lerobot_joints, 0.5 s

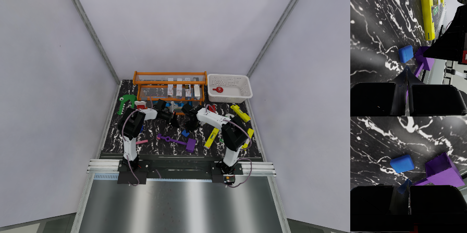R joints 41 105 75 -59 0 99, 235 -53 69, 1 2 -100, -85 -52 -2, 0. L joints -24 115 62 -7 60 -9, 284 16 59, -11 -89 -44, -48 -34 81, 0. Camera -152 17 975, 49 2 -87, 3 -100 -1
{"right_j1.pos": 40.7, "right_j2.pos": 105.5, "right_j3.pos": 75.2, "right_j4.pos": -58.6, "right_j5.pos": -0.4, "right_j6.pos": 99.5, "right_grip.pos": 0, "left_j1.pos": -24.4, "left_j2.pos": 115.1, "left_j3.pos": 62.4, "left_j4.pos": -7.2, "left_j5.pos": 59.7, "left_j6.pos": -8.9, "left_grip.pos": 0}

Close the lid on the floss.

{"right_j1.pos": 40.7, "right_j2.pos": 105.5, "right_j3.pos": 75.2, "right_j4.pos": -58.6, "right_j5.pos": -0.4, "right_j6.pos": 99.5, "right_grip.pos": 0, "left_j1.pos": -24.3, "left_j2.pos": 114.6, "left_j3.pos": 62.2, "left_j4.pos": -5.6, "left_j5.pos": 59.5, "left_j6.pos": -8.3, "left_grip.pos": 0}
